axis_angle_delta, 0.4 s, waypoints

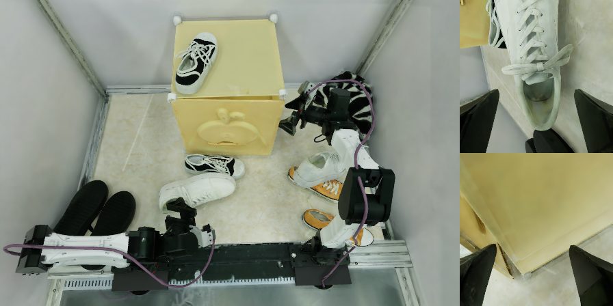R 445 -202 225, 49 84 -22, 86 -51 -2, 86. L 140 153 114, 74 -36 -56, -61 -3 -79, 85. Camera -113 4 996, 47 -1 -88, -3 -100 0

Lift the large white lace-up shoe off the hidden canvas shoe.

right position: 0.0 0.0 0.0
left position: 6.2 1.3 -4.8; rotation: -0.35 -0.03 0.94 10.3; gripper: 8.6
